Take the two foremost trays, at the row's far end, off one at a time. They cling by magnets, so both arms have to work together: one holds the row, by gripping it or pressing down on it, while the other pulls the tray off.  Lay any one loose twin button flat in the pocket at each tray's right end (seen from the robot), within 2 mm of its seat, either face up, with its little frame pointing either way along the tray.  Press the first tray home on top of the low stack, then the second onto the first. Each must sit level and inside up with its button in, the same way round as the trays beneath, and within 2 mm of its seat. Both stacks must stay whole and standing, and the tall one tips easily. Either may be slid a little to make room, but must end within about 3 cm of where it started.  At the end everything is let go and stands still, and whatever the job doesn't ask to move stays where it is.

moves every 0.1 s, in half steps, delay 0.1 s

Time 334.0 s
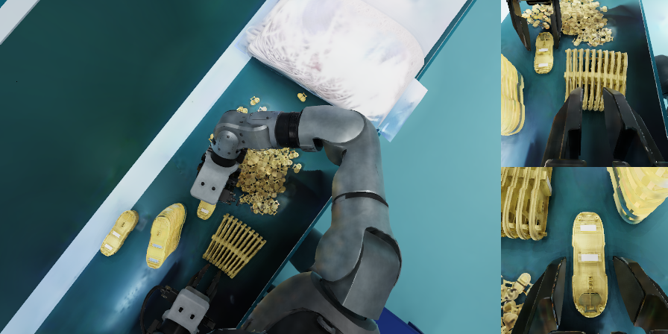C582 R479689259472577443410499543042e533631278 L482673226546552572584500446016e486652154

R503506505
R503506505
R503506505504500500479
R502504503504500500479
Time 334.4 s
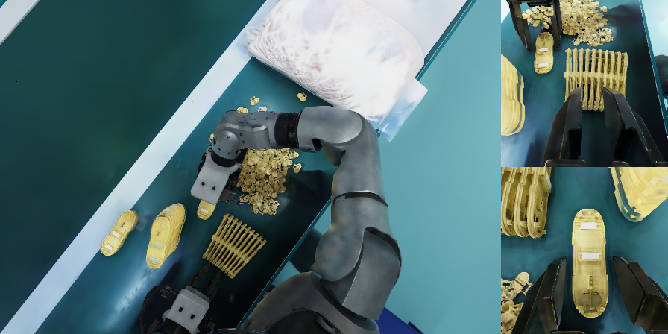C582 R479689260472578443410499543037e533631278 L482673226546552572584500446016e486652154

R501502502502500499489
R501502502502500499490
R501502502502500499490
R501482513502502499490
R504462526
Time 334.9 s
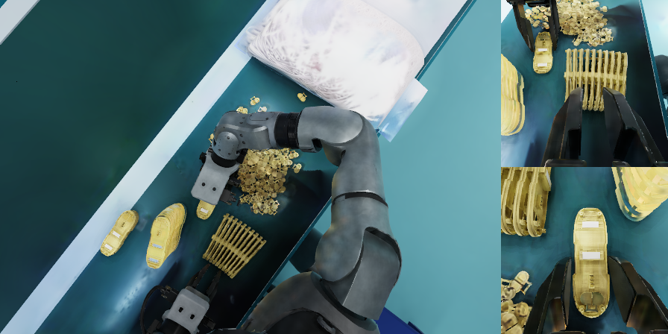C582 R479689260472578444410498543032e532631278 L482673226546552572584500446016e486652154

R486454542498506501490
R464456551495510503490
R459466555495512503490
R448476549497512502490
